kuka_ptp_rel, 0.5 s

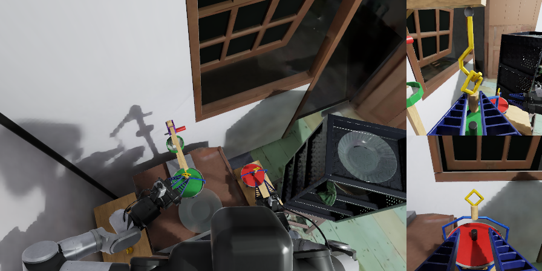R joints -12 -43 69 -72 106 61 66, 380 -224 154, 97 25 0, 25 -97 -1, 44. L joints -13 96 -52 -136 -106 36 -73, 338 124 437, 64 -76 -1, -76 -64 0, 20. Camera 48 59 1342, 46 -1 -89, -4 -100 -1

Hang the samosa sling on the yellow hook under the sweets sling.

R: PTP_REL {A1 -9.92, A2 -0.02, A3 4.70, A4 10.48, A5 5.96, A6 -2.29, A7 13.81}
R: GRIP(50.0)
L: PTP_REL {A1 7.10, A2 9.57, A3 -4.67, A4 0.86, A5 -9.64, A6 14.22, A7 -6.37}
L: GRIP(40.4)
